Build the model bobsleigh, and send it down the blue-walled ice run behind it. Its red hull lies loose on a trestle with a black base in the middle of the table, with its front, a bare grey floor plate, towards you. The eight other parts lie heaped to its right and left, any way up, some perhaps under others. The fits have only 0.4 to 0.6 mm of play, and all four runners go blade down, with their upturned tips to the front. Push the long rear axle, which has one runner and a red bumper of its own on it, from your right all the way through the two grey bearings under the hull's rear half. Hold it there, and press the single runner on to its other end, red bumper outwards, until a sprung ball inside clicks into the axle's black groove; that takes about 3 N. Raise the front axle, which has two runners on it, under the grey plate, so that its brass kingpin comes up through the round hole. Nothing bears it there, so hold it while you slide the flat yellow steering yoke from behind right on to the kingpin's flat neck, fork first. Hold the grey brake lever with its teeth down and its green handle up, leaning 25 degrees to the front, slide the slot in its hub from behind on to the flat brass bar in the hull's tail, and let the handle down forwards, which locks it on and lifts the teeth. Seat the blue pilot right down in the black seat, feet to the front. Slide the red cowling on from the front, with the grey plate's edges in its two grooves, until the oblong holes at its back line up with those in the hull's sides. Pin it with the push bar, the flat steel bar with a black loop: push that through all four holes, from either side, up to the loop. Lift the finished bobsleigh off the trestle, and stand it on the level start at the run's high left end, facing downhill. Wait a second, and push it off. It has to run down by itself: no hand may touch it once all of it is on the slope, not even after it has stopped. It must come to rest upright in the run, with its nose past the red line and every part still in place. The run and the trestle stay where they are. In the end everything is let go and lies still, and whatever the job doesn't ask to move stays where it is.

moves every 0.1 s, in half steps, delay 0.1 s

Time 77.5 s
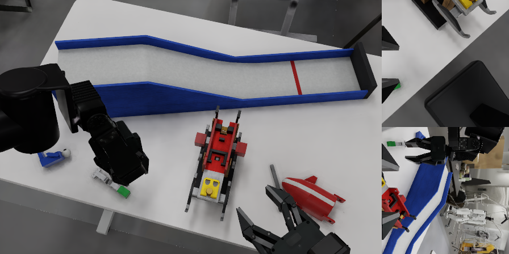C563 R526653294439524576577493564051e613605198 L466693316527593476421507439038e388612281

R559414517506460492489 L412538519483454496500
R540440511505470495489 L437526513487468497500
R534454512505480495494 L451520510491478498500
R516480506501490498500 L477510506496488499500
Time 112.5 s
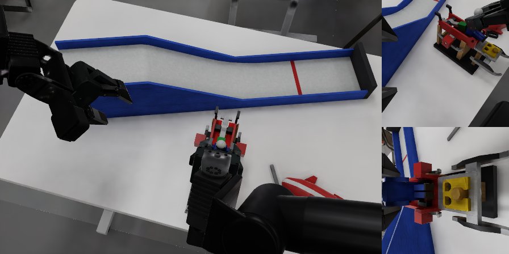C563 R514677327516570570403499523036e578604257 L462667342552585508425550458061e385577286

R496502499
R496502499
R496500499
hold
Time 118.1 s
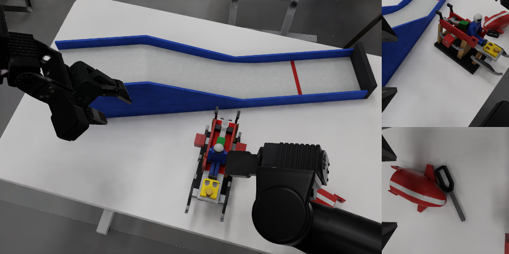C563 R561691309542591500528487595078e580617249 L462668342552585507425550457061e385577287

R536548496484546492500
R523538494488534495500
R515528494491524496500
R508514498496512499500
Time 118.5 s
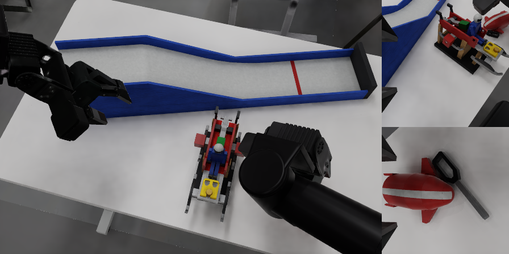C563 R567698308544588482549493587078e570620254 L462668342552585507425550457061e385577287

R501506498
R498502499e496494507
Re496494507
R499496504
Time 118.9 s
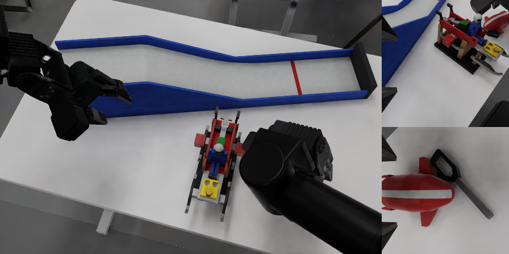C563 R568700307543588479552495585078e567620254 L462668342552585507425550457061e385577287

hold
hold
hold
hold
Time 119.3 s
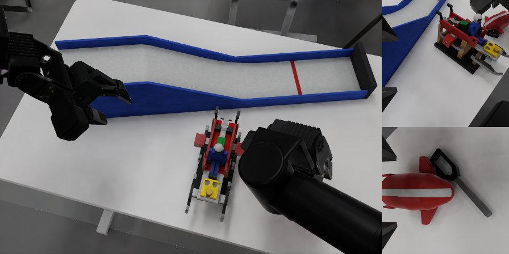C563 R567699308543588480552495585078e567620255 L462668342552585507425550457061e385577287

hold
hold
R508516498492504500500
R515534494485506499500
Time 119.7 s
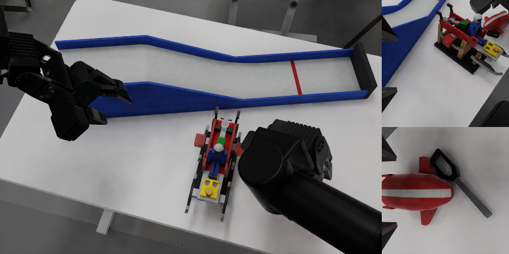C563 R567700308543588478552496585078e567620255 L462668342552585507425550457061e385577287

R518542490489504498500
R519542485
R513534487
R508524490
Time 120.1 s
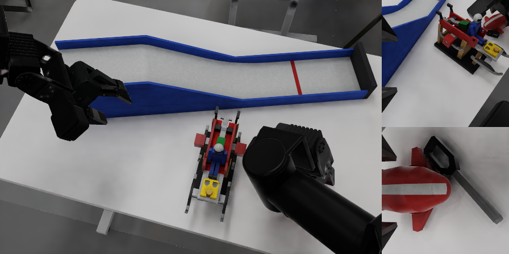C563 R571707306543586473553499585078e562623254 L462668342552585507425550457061e385577287

R505514495
R501510496
R499506496500500502460
R498502499500500502460
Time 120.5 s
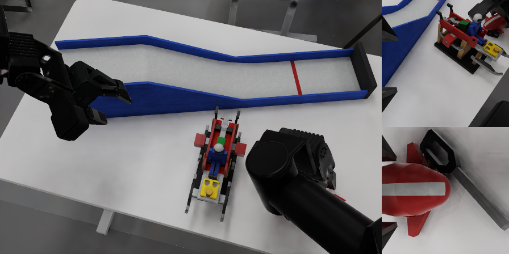C563 R572710306543586473554500584073e561624253 L462668342552585507425550457061e385577287

R500500498500500500460
R501500498500500500460
R500502498500500500460
R500500500500500500460
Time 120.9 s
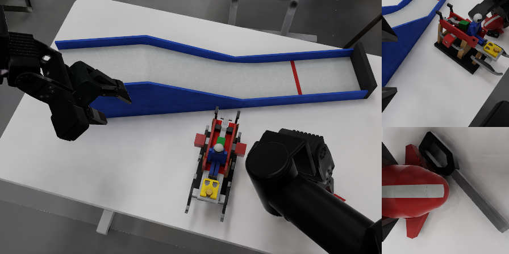C563 R572710305543586473553500584058e562624253 L462668342552585507425550457061e385577286

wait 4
R500478500 L509506486504504491500
R500454500 L518514471510508481500
R495436503504484499490 L529528440514514466500
R484430504508468500490 L539538421520518454500
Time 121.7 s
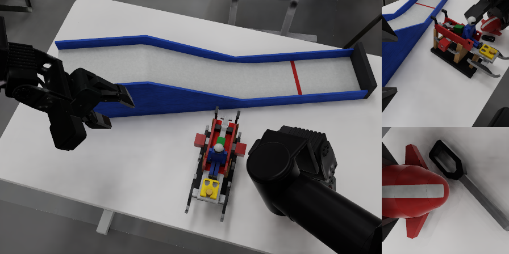C563 R571704305543586473553500585058e567622253 L465669339561578511429560464061e383579285

R468446497511448502490 L538546409519520450500
R460462495515434503490e572456485 L540546408519520450500
R452472489515428503490e565460480 L533542422517516459500
R452468489515428501490 L526536430513514468500
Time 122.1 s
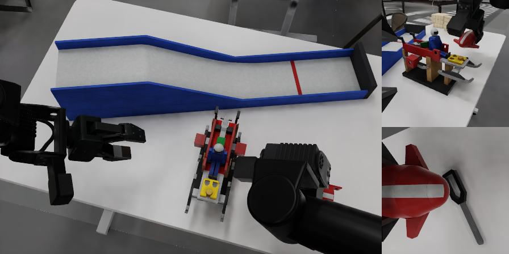C563 R565695305548588499517492598058e581614251 L474676324586550512452587485061e382587283

R450472487513428501490 L519526450509510477500
R447476486511430502490 L514520462506508484500
R443476485510430500490 L506512482502504493500
R438476482510430500490 L501506494
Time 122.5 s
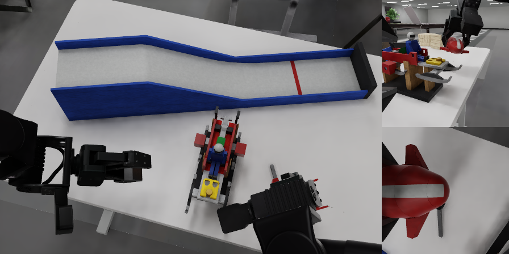C563 R554689303539587531467482593058e591607246 L477680315593535508466594494061e384592285

R434478481510430498490
R434478483510430498490
R419480478505428495490
R408480475502430489490e487448532
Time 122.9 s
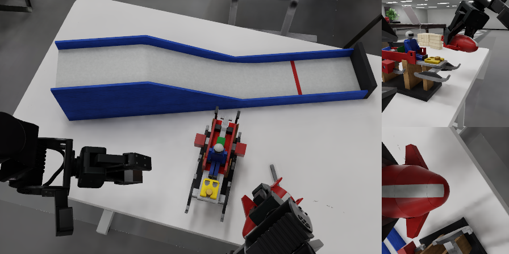C563 R539685300518583552426477563058e596600244 L477681315593535508466594494061e385592285

R385484474498436484490e451458563
R372488473495442479490
R375504476488464476490
R390518485486486475490
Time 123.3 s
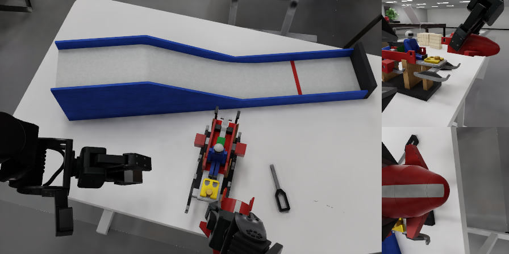C563 R517684294506584553404490527058e587594254 L477681315593535508466594494061e385592285

R431528510493494487490
R476536528
R508524523e504526491
R503508505e506520492
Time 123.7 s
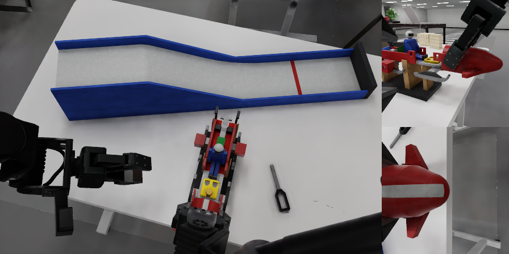C563 R506689297511586550403499523058e573598262 L477681315593535508466594494061e385592286

hold
hold
hold
R501500504
R502498508
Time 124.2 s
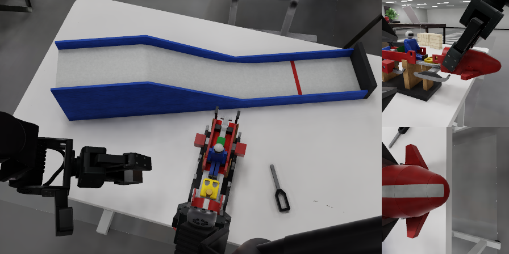C563 R506689297511586550403499523058e574600261 L477681315593535508466594494061e385592286

R502498510
R503498512e508516490
R503498512e512520489
R502502508
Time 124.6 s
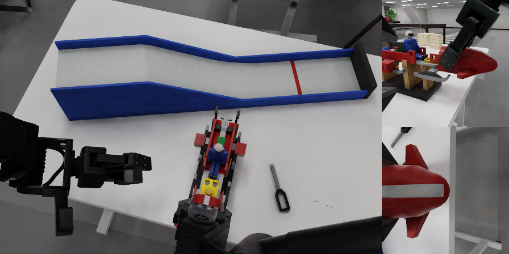C563 R507689298511586550403499523058e575600260 L477681315593535508466594494061e385592286

R499500506
hold
hold
hold
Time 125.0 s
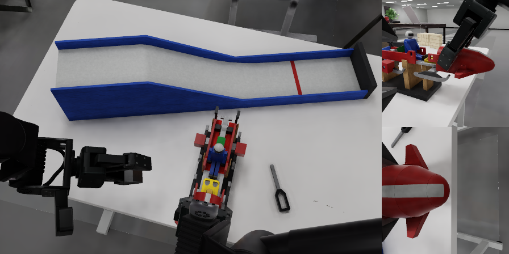C563 R507689299511586550403499523058e576601259 L477681315593535508466594494061e385592286

hold
R502500508
R504500516
R506500523
R507500527
R509500529e505510495
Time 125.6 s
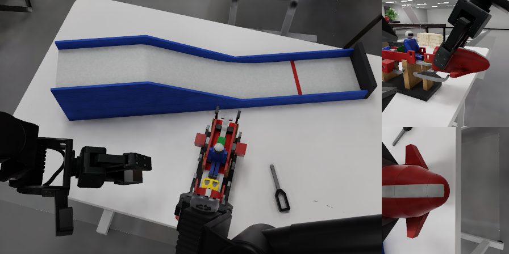C563 R507689302511586550403499523058e576601259 L477681315593535508466594494061e385592286

R508500525e506514492
R504500518
R503500514
R503500514
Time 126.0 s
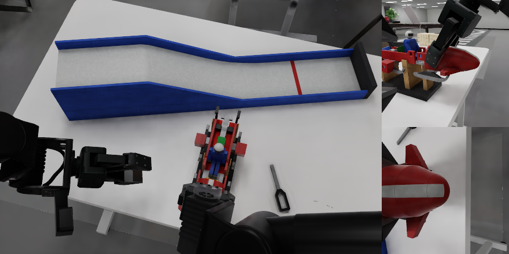C563 R508689306511586550403499523058e576602259 L477681315593535508466594494061e385592286

R504500516
R503500512
R502500510e502514493
R502500510e504516493
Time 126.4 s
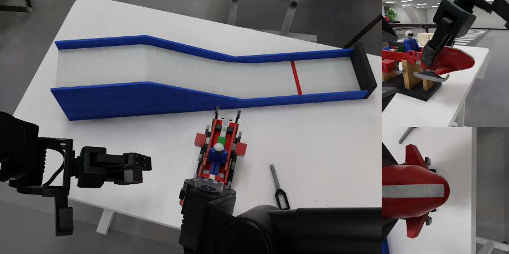C563 R509689309511586550403499523058e576602259 L477681315593535508466594494061e385592286

R502500508
hold
hold
hold
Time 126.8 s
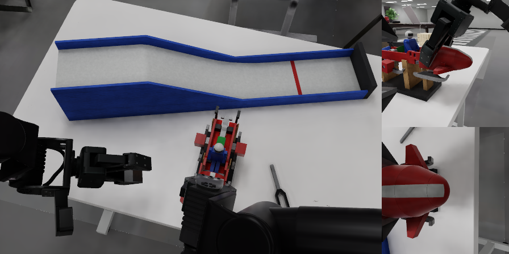C563 R509689310511586550403499523058e577603258 L477681315593535508466594494061e385592286

R501500506
R503500512
R504500516
R503500514500502498490
R503500512
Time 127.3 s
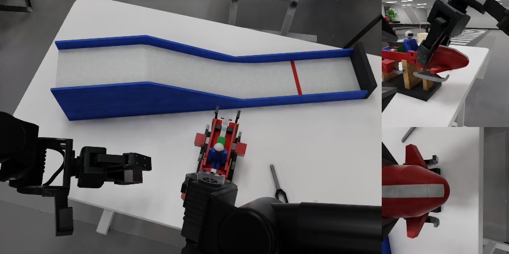C563 R510689312511586550403499523058e577603258 L477681315593535508466594494061e385592286

R501500512e499510496
R502500508e503510495
hold
hold
